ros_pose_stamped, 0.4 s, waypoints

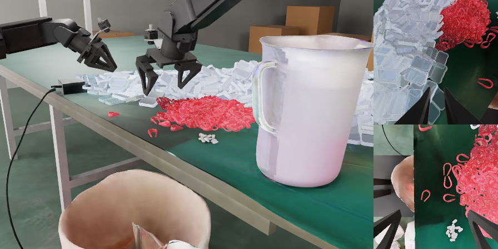R 363 -5 119, 0 37 -93, 100 0 0, 99. L 396 307 115, 59 -49 -64, -71 -69 -13, 19. Camera -161 -726 337, 60 73 -33, 77 -63 1
right_pose: {position: {x: 0.3629, y: -0.0047, z: 0.1191}, orientation: {x: -0.693, y: -0.695, z: -0.135, w: 0.134}}
right_gripper: {position: 0.0990}
left_pose: {position: {x: 0.3955, y: 0.3074, z: 0.1154}, orientation: {x: 0.823, y: -0.375, z: 0.412, w: 0.111}}
left_gripper: {position: 0.0194}

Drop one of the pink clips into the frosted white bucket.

right_pose: {position: {x: 0.3630, y: -0.0047, z: 0.1192}, orientation: {x: -0.693, y: -0.695, z: -0.135, w: 0.134}}
left_pose: {position: {x: 0.3799, y: 0.3618, z: 0.0964}, orientation: {x: 0.769, y: -0.544, z: 0.295, w: 0.161}}
